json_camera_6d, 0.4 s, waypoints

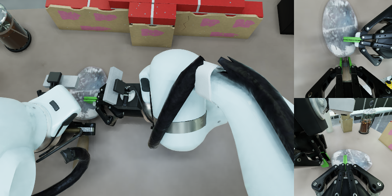R -149 6 633, -92 -3 40, 15 -95 28, 0. L -163 82 622, 21 14 97, 98 -1 -21, 23. Camera 650, -1 -27 -96
{"right": {"position": [-0.149, 0.006, 0.633], "rotation": [-0.375, -0.313, -0.873, 0.149, -0.949, 0.277], "gripper": 0.000}, "left": {"position": [-0.163, 0.082, 0.622], "rotation": [0.016, -0.990, 0.141, 0.978, -0.014, -0.209], "gripper": 0.023}}

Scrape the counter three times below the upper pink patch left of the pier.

{"right": {"position": [-0.145, -0.012, 0.646], "rotation": [-0.386, -0.315, -0.867, 0.142, -0.949, 0.282], "gripper": 0.000}, "left": {"position": [-0.163, 0.057, 0.627], "rotation": [0.017, -0.990, 0.138, 0.978, -0.012, -0.208], "gripper": 0.000}}
